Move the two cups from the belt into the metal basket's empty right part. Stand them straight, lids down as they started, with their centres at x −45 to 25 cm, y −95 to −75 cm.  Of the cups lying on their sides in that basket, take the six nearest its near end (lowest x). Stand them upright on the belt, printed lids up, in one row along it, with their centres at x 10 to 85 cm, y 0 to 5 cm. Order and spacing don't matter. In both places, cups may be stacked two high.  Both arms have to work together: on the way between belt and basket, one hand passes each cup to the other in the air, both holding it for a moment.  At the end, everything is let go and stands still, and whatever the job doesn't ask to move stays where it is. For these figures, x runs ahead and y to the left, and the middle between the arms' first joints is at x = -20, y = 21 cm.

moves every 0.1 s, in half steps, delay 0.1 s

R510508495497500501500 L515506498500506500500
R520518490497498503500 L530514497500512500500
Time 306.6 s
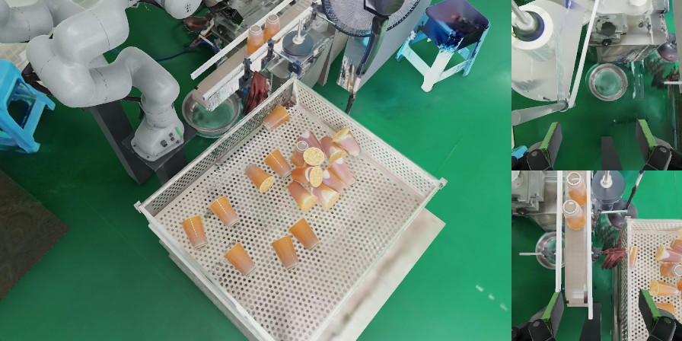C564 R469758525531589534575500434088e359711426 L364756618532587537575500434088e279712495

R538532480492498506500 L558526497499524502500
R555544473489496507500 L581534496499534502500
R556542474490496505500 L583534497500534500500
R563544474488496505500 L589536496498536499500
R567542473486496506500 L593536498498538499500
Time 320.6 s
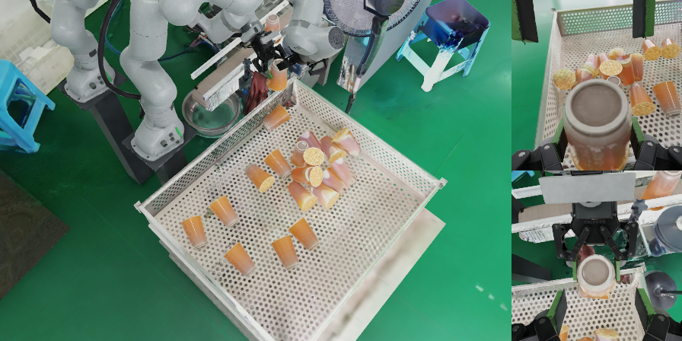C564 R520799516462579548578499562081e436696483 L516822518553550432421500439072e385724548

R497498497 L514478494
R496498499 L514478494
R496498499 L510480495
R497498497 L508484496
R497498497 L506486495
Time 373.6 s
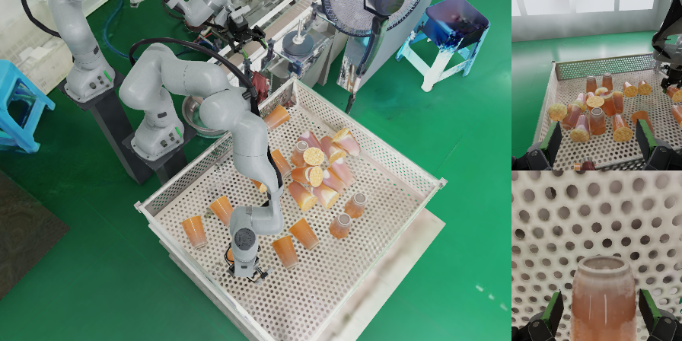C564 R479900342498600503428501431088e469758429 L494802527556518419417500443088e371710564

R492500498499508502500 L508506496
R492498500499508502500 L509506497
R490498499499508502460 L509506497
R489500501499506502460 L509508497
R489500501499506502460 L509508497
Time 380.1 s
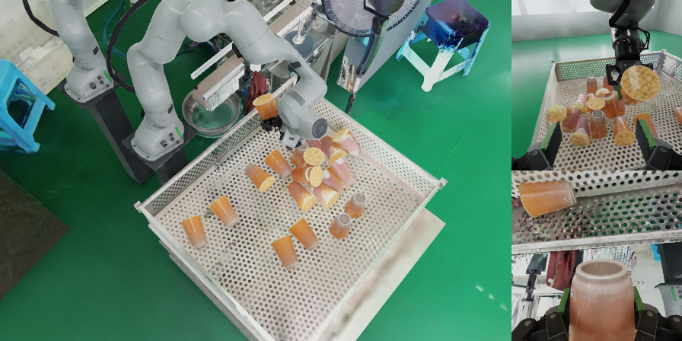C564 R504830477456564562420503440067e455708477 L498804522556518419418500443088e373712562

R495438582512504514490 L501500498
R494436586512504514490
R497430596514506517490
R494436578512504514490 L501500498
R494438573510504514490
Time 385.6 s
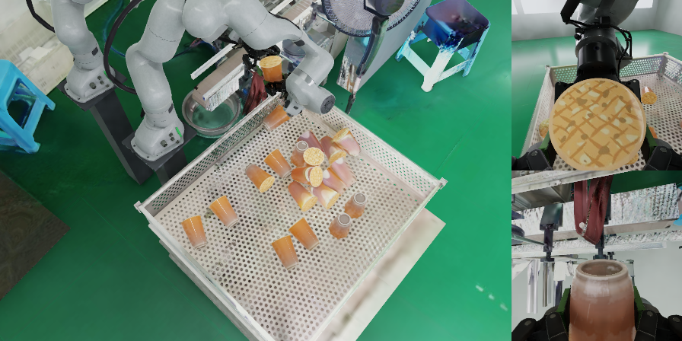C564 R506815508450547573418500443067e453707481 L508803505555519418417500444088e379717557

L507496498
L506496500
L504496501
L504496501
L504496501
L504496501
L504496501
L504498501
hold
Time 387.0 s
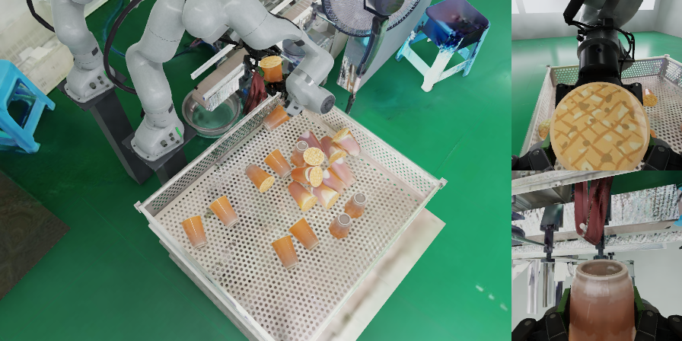C564 R507815508451547573417500444067e453707481 L509802505555518419418498443079e380717556

L500498500500500500460
L499498502500500500460
L499498502500500500460
hold
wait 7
R498498499499498502522
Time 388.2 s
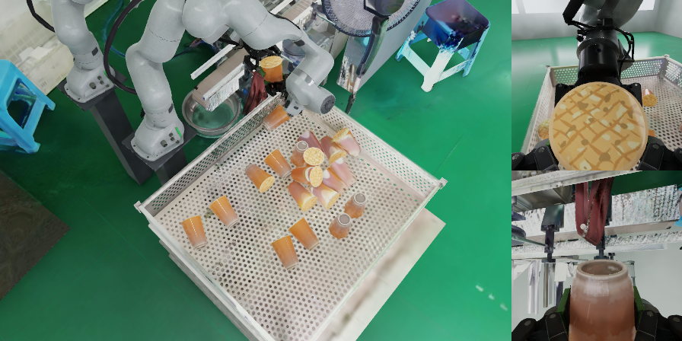C564 R507815508451547573417500444067e453707481 L509802505555518419418498443079e380718556

R498498499499498502522
R498498499499498502522
R501500498500498500516
R504510495 L499492496
R502514494 L499488496
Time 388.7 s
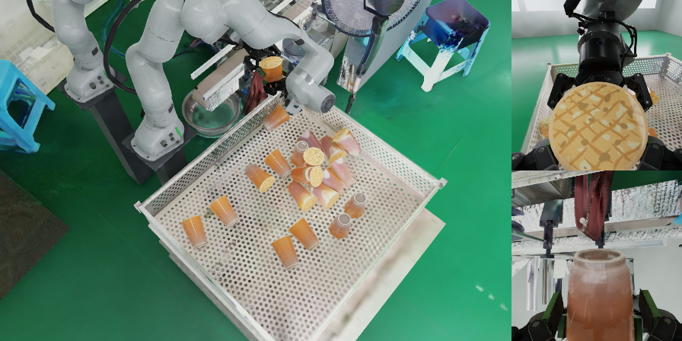C564 R506813509450546573418501443088e452706481 L509804505556519419418498443079e380718557

R502516494 L499488496
R502516494 L499488496
R502516494 L499488497
R502516494 L499488497
R502516494 L499490497
R502516494 L499490497
R512508481 L493482510
R520498469 L485474521
R524494443494500498500 L476460545499500497490
R529490421493500496500 L465448565500498500490
R526490431494500498500 L462452555
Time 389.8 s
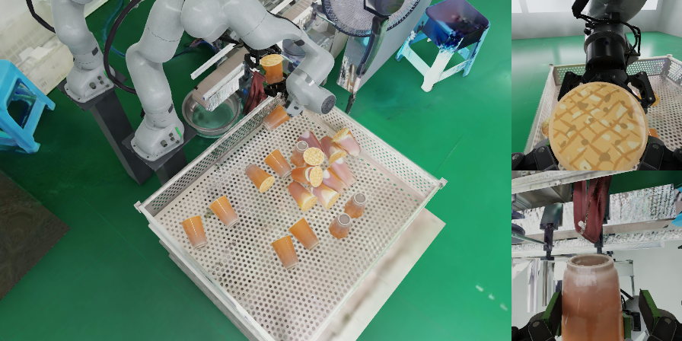C564 R508813504451549572417500444088e452706480 L510802509557518420419497442079e379717558

R509502423493498496500 L466458569503496503490
R495514421492496493500 L470468575505494504490
R487520422490496493500 L473476573505492506490
R480530423487498489500 L483484581506490508490
R474536423487498489500 L492490586508488509490
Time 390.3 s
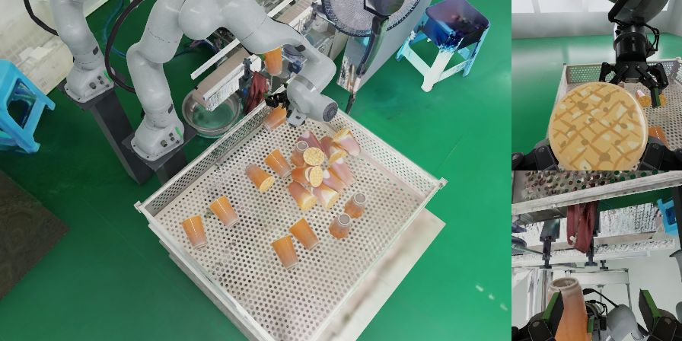C564 R507816490452555568417499444088e452706477 L509797524563519424423496436079e375713561

R468536423485498487500 L499492590510486509490
R473522445490500491500 L496494566508490507490
R471518447491500489500 L502492568508488509490
R467518444489500488500 L507490571508488509490
R465522432488500486500 L514490584510484509490
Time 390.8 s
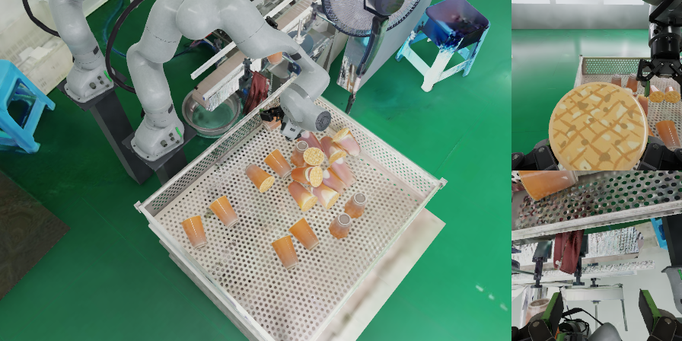C564 R503823477455563563418498443088e451705476 L511798539569524431431495428079e373712563

R470514449491500489500 L510488568508490507490
R470514449491500489500 L511488573508488507490
R469516444489498488500 L512490575508488507490
R466522435486498485500 L517494587508484509490
R471514451489498488500 L512494569506490506490
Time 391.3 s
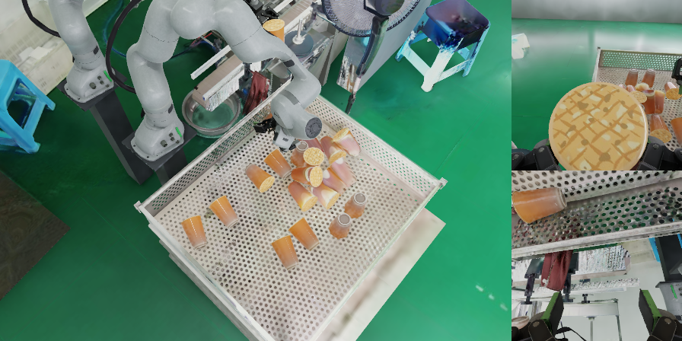C564 R497829465459571557418498443088e449703474 L514797553575529440439494421079e373712564

R469514451489500488500 L515494572506488506490
R471516447489500488500 L520498577506488506490
R468522435488498486500 L525502587508484509490
R473514452491498489500 L522502570506490506490
R472516449489498488500e473480479 L525504573506488506490
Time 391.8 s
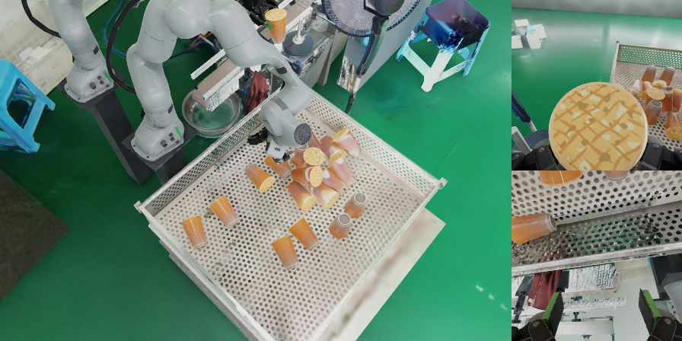C564 R492835454463578551418498443088e447701473 L517797567579533449448493415079e373713566

R471518445489498488500e471480478 L526506577508488507490
R468520435488500486500 L530506591508484509490
R476512450492500487500 L525504573506488506490
R473512445492502487500 L527502575506488506490
R474514442490500486500 L527504580508488507490
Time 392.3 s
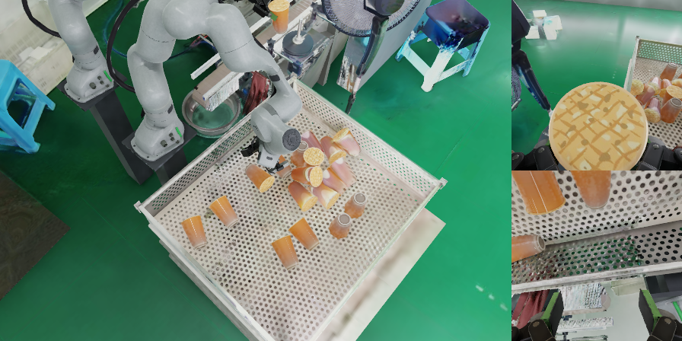C564 R487841443467584544418497443088e446700471 L520797581582537457456493410079e374716568

R469518432488500486500 L531504589510484509490
R474512448491500489500 L528502572508488507490
R473514445491500489500 L529502574508488507490
R475516440492500487500 L530504579508486507490
R472522430488500486500 L535504590510484509490
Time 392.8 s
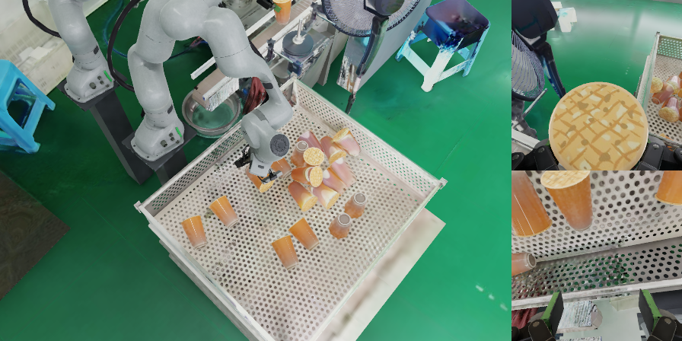C564 R482846432472589537418498443088e445700469 L524798595584542466466493406079e377720570

R476516444491500489500 L530504572508488507490
R474520442491500489500 L532502573508488507490
R475524438489500488500 L535504576510486507490
R473530426487500488500 L536504587512484508490
R479524441491502489500 L533502569511488505490
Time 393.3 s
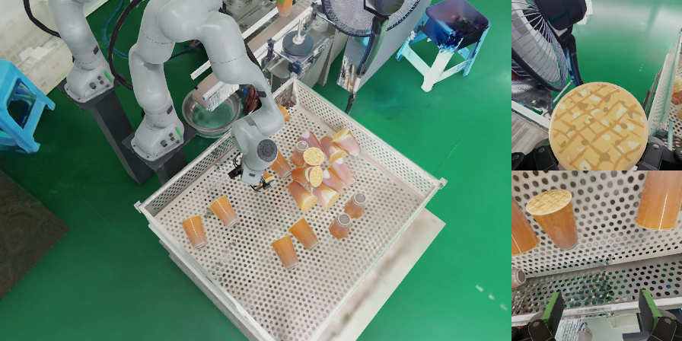C564 R476850421477593529419498442088e445700466 L527798610585546476476494403079e380725572

R476530436491504489500 L534504571511486505490
R478536430489504488500 L535506576510486507490
R475544421485504487500 L538506587512482510490
R469550413483502486500 L539518583512484508490
R467554412483502488500 L537530575513486506490
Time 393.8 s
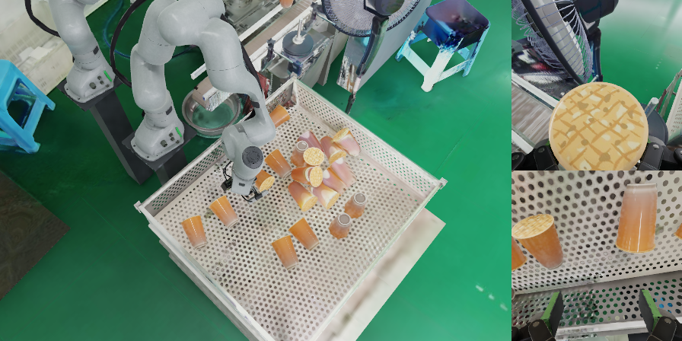C564 R471855409484596521418500442088e447702462 L531800625585550486487495401079e384733574

R466554414483502488500 L535540561511488505490
R470558421485502489500 L531562543511492504490
R474564429487502489500 L527576527510496503490
R476566436488502492500 L523582513510498501490
R484570451492502493500 L518580508510500501490
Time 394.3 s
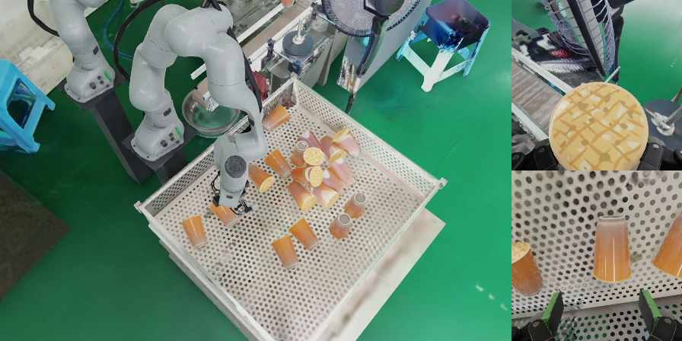C564 R464864396491599512419499442088e452707456 L533812633584553492493495400079e387746576

R495570463495502496500 L517568505511500499490
R503566471 L518552502509502499490
R508560475e533548460 L516538501509504497490
R509552478497502497500e528542465 L516526501509504497490
R508540482497504495500 L514512502510504495490
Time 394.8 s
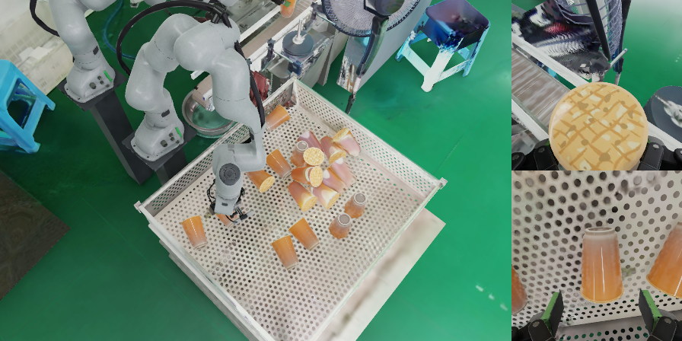C564 R462873393491599509419498442088e457713451 L534825634584554493494495400079e389755577

R507534483499504496500 L512508502510504495490
R509530486 L513506500510504495490
R510530488 L511508499509504497490
R510534488 L511510499511504497490
R507536490 L511510499511506497490
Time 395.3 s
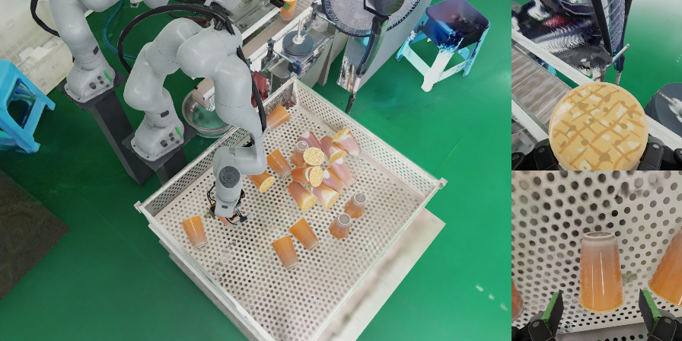C564 R462876392492599509419499442088e459716448 L534829634584554493495495400079e390759577

R505536489 L511510499511506497490
R506530487 L511506497509506497490
R506524487 L511500497509506497490
R508520488 L511494497509506497490
R508516488 L511492497509506497490
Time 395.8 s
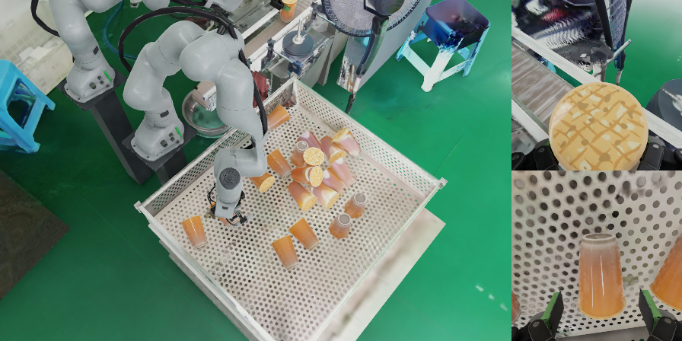C564 R461879392492599509419498442088e460717447 L534831634584554493495495400079e390761577

R510516488 L511490497509506497490
R507516490 L509492497509506497490
R507516490 L509494497509506497490
R507516490 L509494497509506497490
R507516490 L509494497509506497490
R507516490 L509494497509506497490
R505514489 L509492497511506497490
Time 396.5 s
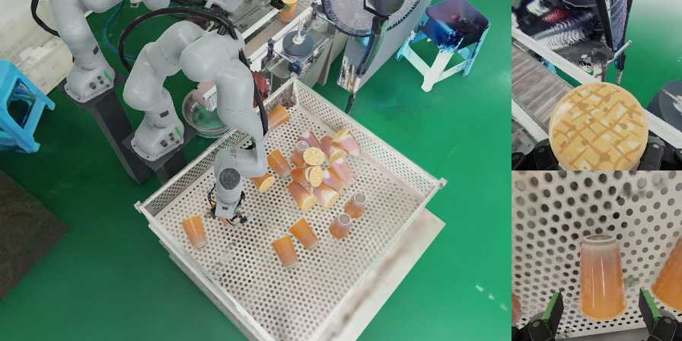C564 R462879392493599509418499442088e460718447 L534831634584554493495495400079e390762577

R502512492 L509492497511506497490
R501508496 L508494496509504499490
L508496496507504498490
L506496495507504498490
L506496495507504498490
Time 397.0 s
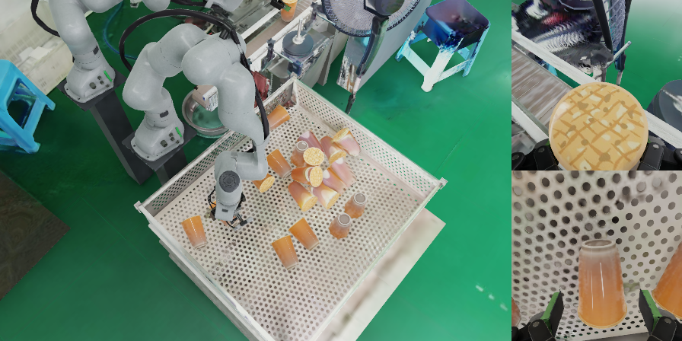C564 R462881391493599509418499443088e461720445 L534830634584553493494497400079e390762577

L505496497506502500490
L505496497506502500490
L505496497506502500490
R500508500 L505500497506502500490
R497520501 L505504497506502500490
R495544503500498500500 L505512497506502500490
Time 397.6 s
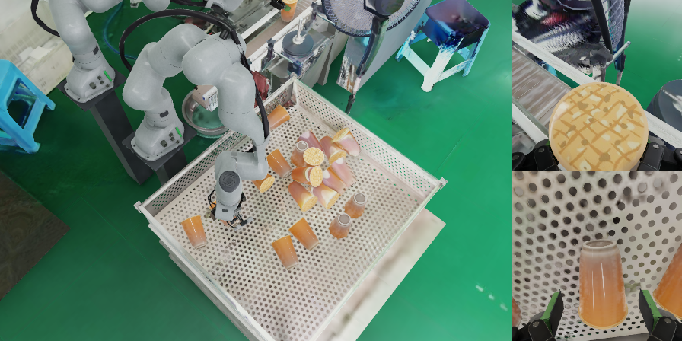C564 R463881391494599509418500443088e461721444 L535831634584553493493497400079e390762577

R491566501 L505518497506502500490
R489580501 L507518498507502498490
R489588501499498502500 L507516498507502498490
R492580498 L507512498507502498490
R494568498 L504512499506504500490
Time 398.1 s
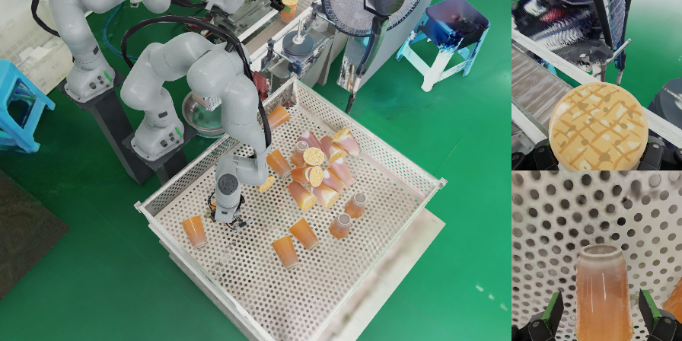C564 R461893393494599509418500442088e464728440 L535832634585553493494497400079e390764577

R499550496 L503512499506504500514
R501534496 L501512498506504500509
R504518495 L501512498506504502509
R503508497 L501512496506504502505
R503502497 L489512496506504502500
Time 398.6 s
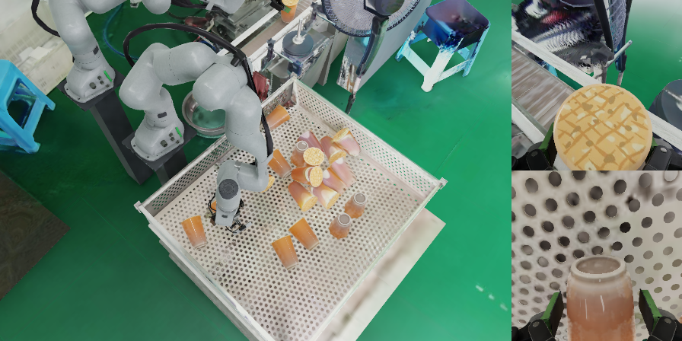C564 R460900393493599509419500442088e466735437 L535832635585552493494497400088e390764578

L478508497506504502500
R501500498500500500460 L453496498506504502500
R501500498500500500460 L427484498
R501500498500500500460 L408466492505502506500
R501500498500500500460 L398450483502504507500
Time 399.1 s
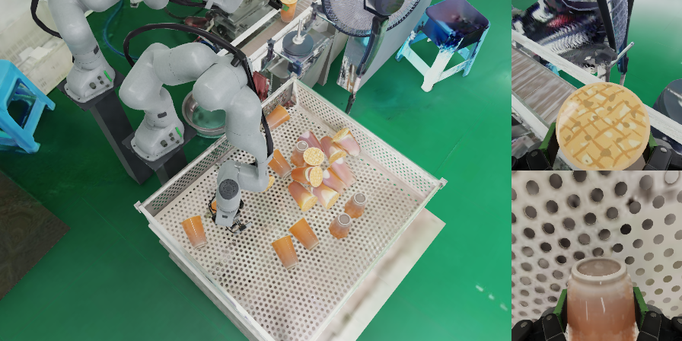C564 R461900393493599509419500442069e466735437 L531830637587550495494499400088e388757579

R501498498500500500460 L403448476501504509500
R501480498500500500460 L406440454501508509500
R501460496500500500460 L407438437501510509500
R502432494 L417452417500514506500
R504402495 L426466408499518504500
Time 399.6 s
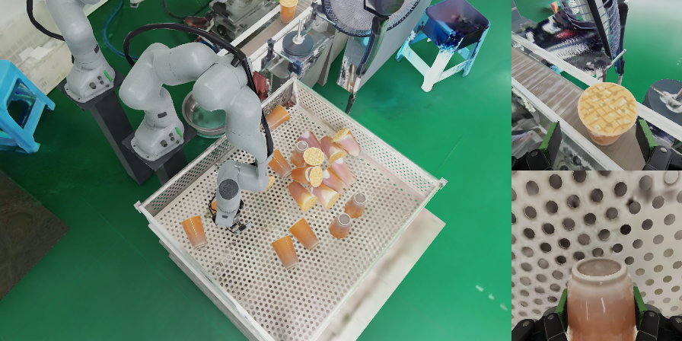C564 R460900392493599508418499442069e466733438 L521816634587549493492499400088e381737581

R506382500 L434482408497520501500
R510366522506500502490 L439496407498522499500
R508360540508502502490 L442504411498522499500
R507364550510502503490 L446506412499522497500
R509376572513502506490 L446502412497522497500
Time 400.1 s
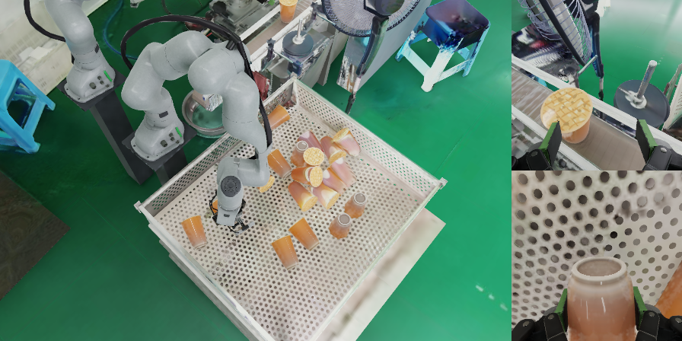C564 R464883388493599507419498441069e463724445 L516812619586547482481497402088e376725579

R510388589518502508490 L448500410497522497500
R512402596520504510490 L447498414497522497500
R514414603519504512490 L449498417497520495500
R515422605521504513490 L448498419497520495500
R516426610521504513490 L448498419499520496500
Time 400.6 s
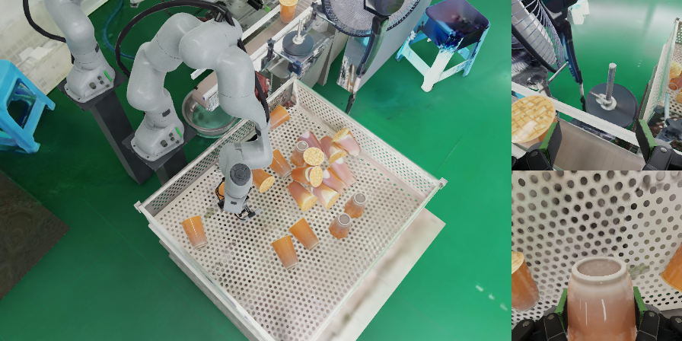C564 R469870401488598516419499441069e458713456 L513810605585542470469496405088e372720579

R508438588517502512490 L453500437499516497500
R508436588517502512490 L453500437499516497500
R507436590519504514490 L453500435499516496500
R511430598521504515490 L451500428499518496500
R508436582517504512490e445452514 L454502439499514497500
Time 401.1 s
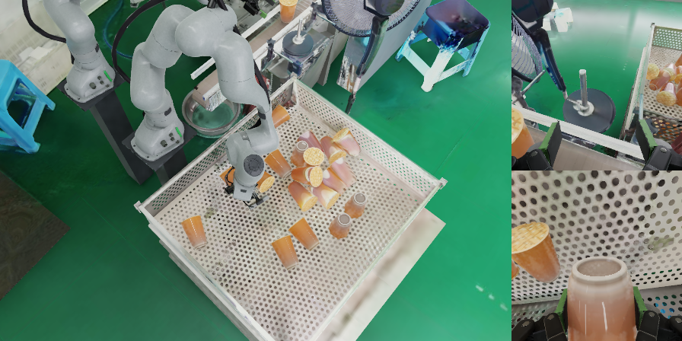C564 R473864415481595526419500441069e455708462 L510808594583539460459495409088e370717578

R512434581515502513490 L455500438499514497500
R514432582517502514490 L453498435499514496500
R519428592519504514490 L453498429497516495500
R515436578517502514490 L455500442499514496500
R517436579516502516490 L454500439499514496500
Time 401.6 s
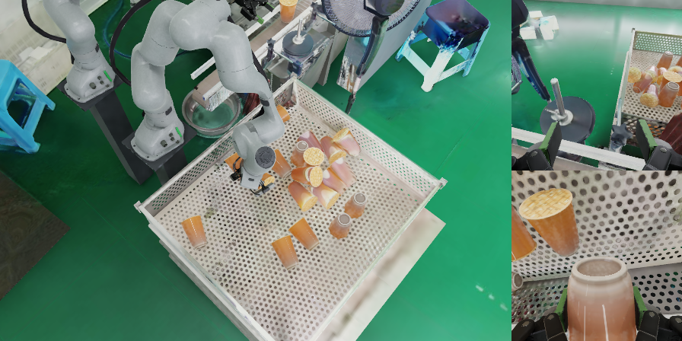C564 R478858429476590536419502442069e451704465 L507807583580535452450495413088e369715577

R517434581516502516490 L453500437499514496500
R519430588517502518490 L451500430497516495500
R513436573514500517490 L455500442499514497500
R512434575514500517490 L453500441499514497500
R512432577514500517490 L454500439499514496500
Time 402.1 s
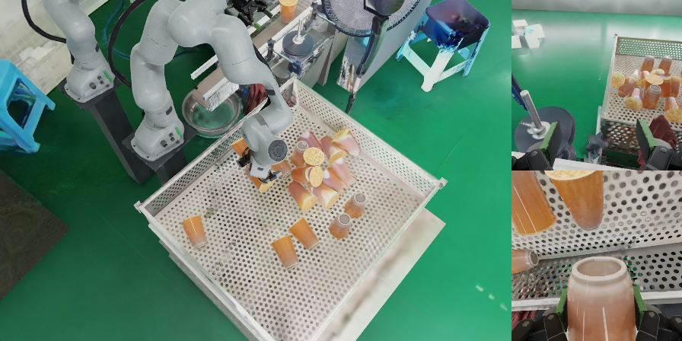C564 R484852442471585545419503442069e450703467 L505806573577531444443495418088e368713576

R514428584515500519490 L450500432499518496500
R509434570512500516490 L453502443499514496500
R511432573514500517490 L453502441501514496500
R512432575513502519490 L452502439501516496500
R515426584517502520490 L450500432499518496500
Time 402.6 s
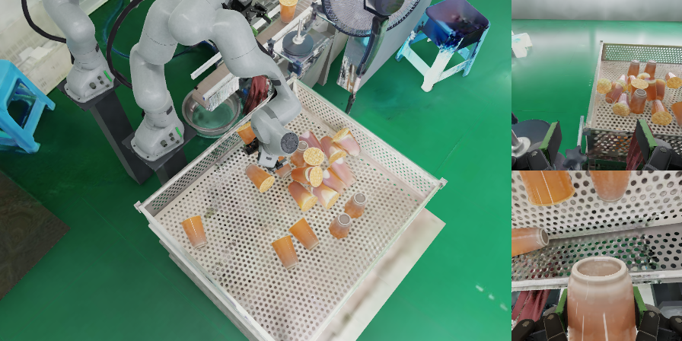C564 R488845455465578552419503441069e449703469 L502804562573526437436496424088e367712575

R513434571514504517490 L453502443501516498500
R516434576514504517490 L451504443501516498500
R519434579514504517490 L450504438501518498500
R521430588517504520490 L447504429501520496500
R517438574514504517490 L450506440503518499500
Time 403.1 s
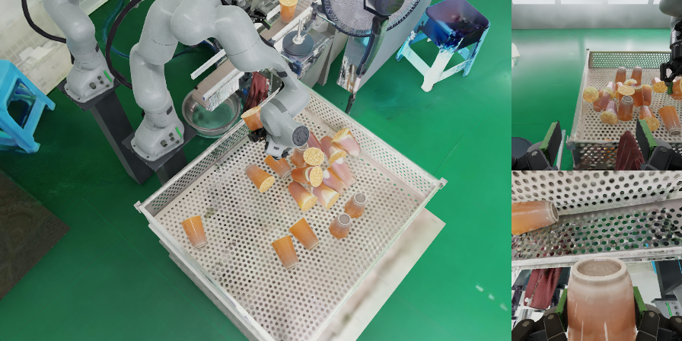C564 R493838468460570559419503441069e450703471 L500802552568521430429496430088e367712574

R517440574513504519490 L450508440503518499500
R518440577513504519490 L448506438503518499500
R520438584516504522490 L448506431503520497500
R516446568512502521490 L451508441504518499500
R518450569512500521490 L458512439504516499500
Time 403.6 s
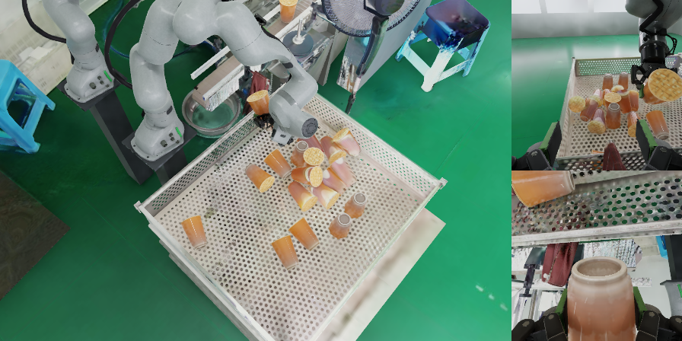C564 R498830482457561566418505443069e450704472 L497800541563517424423498436088e368711573

R520450571512500523490 L465514439504514499500
R521446580514502523490 L469516432504516499500
R517454566510500522490 L470518442504514499500
R516454562510500522490 L479524445506510502500
R514456557510500522490 L485528453506508502500
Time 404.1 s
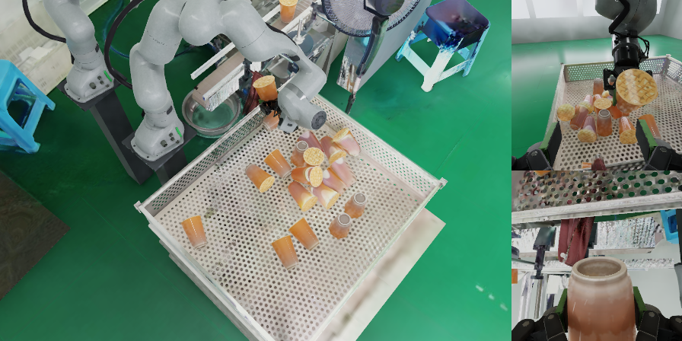C564 R503824495453553571418505443069e453706474 L496799532558515420419499441088e369711571

R512456554509500519490 L492530458506506502500
R510458547507500519490 L497532463506504502500
R506460540505500518490 L499532468
R502466528503500516490 L500532479
R499468523503500516490 L503532482
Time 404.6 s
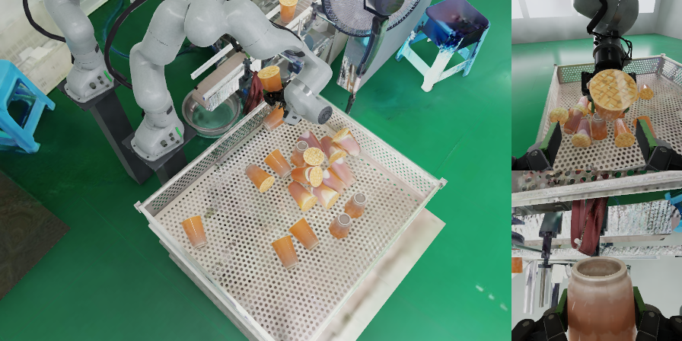C564 R506820503451546574418505443069e455708475 L497800525556516419418499443088e370712570

R498470520502500515490 L502530486
R498470520502500515490 L505530485
R498468520502500515490 L505530485
R497468522502500515490 L505530485
R497468522503500518490 L505530485
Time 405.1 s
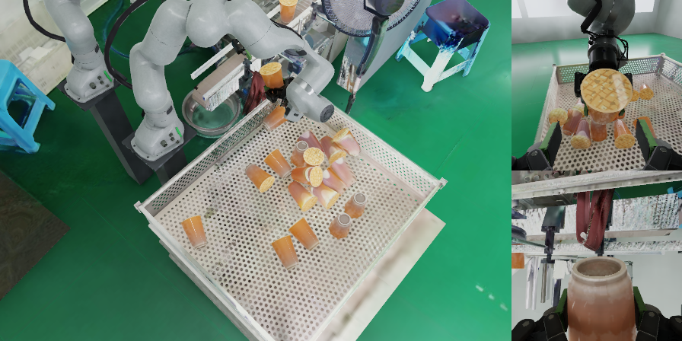C564 R507819506451544575418505443069e456709475 L498800524556516419418500443088e371712569

R497470518502500515490 L502530486
R495474511500500515490 L501528490
R494478506498500514490 L498528493
R492476504498500514490 L497526495
R491476503498500514490 L497526497
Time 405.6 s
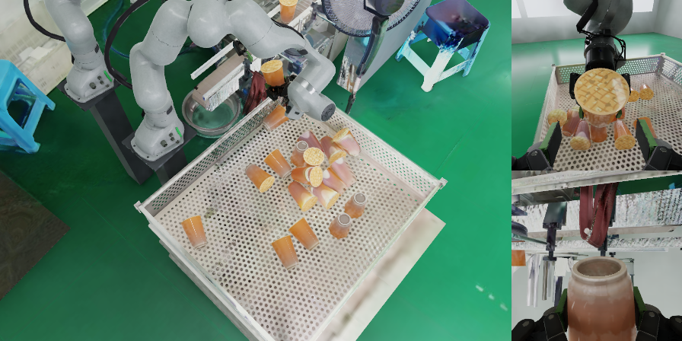C564 R508818508450543576418505443069e456709476 L499801522556516419417500444088e372713569

R491476503498500512490 L497526497
R491476503500500513490 L497526497
R491476503500500513490 L495524494
R491476503500500513490 L495518496
R491476503498500512490 L496510499
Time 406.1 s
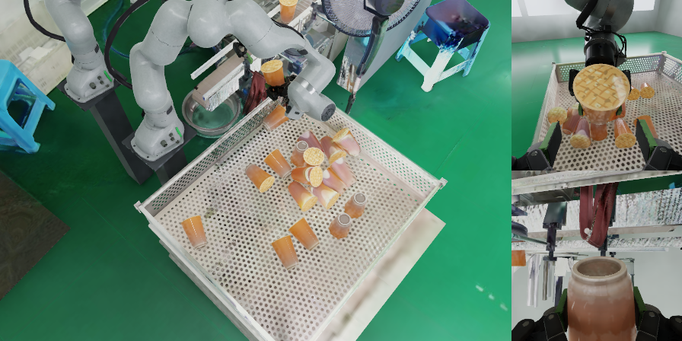C564 R508818508450542576418505443069e456709476 L499803522556517419418500443088e372714569

R491476503498500512490 L497504501
R493480502499500510490
R494482500499500510490
R494482500497500510490
R494484500497500510490
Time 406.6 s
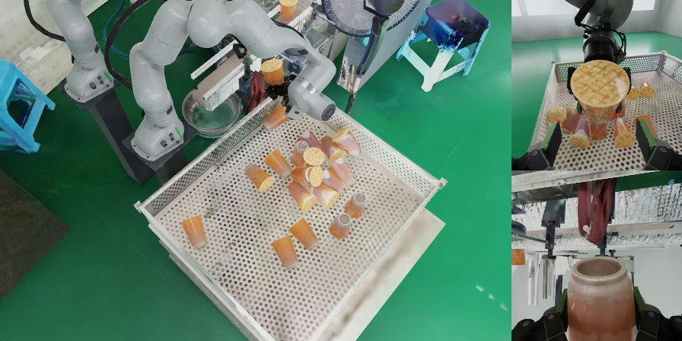C564 R508817508449541576418503443069e457709476 L499804522556517419418500443088e373714569

R494484500498500508490
R494484500498500508490
R494484500498500508490 L496498501
R494484500498500508490 L497496501
R494484500498500508490 L497496501
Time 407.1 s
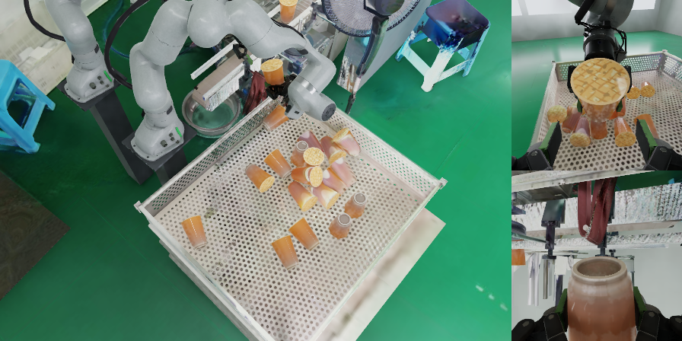C564 R508817508449541576418503443069e457709476 L499804522556518419418500443088e373714569

R494484500498500508490 L496494499
R494486500498498506490 L496494499
R496490499 L496494499
R497494497 L496494499
R497498497 L496494501
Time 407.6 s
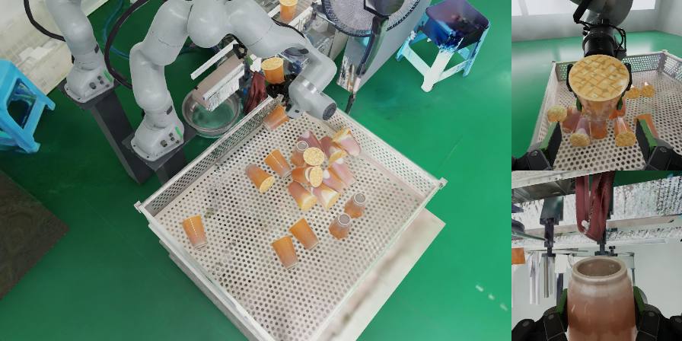C564 R508816509448540576417501444069e456709476 L499804522556518419418500443088e373714569

R495498496 L497494501
R495500496 L497494501
R495500496 L503496490
R495500496 L510498480
R495500496 L525498462
R495500496 L537502449
R495500496 L543502442
R494500498 L547504443
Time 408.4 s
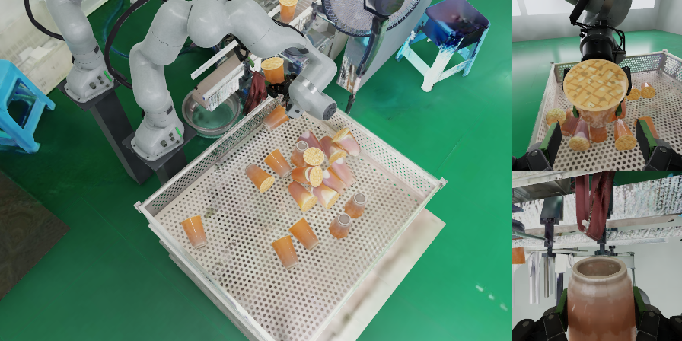C564 R508815509448540576417500444069e456709476 L501803516556519419418501443088e374715566

R494500498 L537508461
R496500499 L537506470
R497500497 L532506477
R497500497 L531504480
R497500497 L527502479
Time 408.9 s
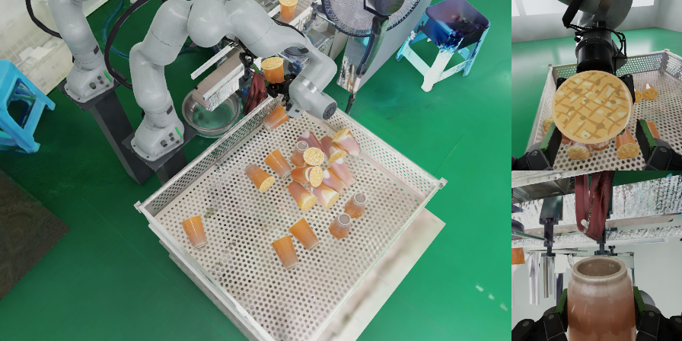C564 R507815509448540576418500443069e456709476 L506803509556519419417502444088e377717563

R497500497 L525502481
R497500497 L524502482
R497500497 L524502484495498503500
R497500497 L522502482494500505500
L522502482494500505500
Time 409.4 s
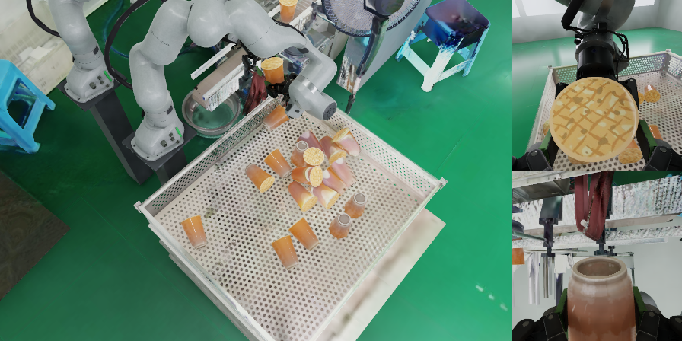C564 R507815508448540575418500443069e456709476 L508803506556519419417503444088e379718562

L519502487494498505500
L517504493494498505500
L513504498494498505500
L513504500494498505500
L513504500494498505500
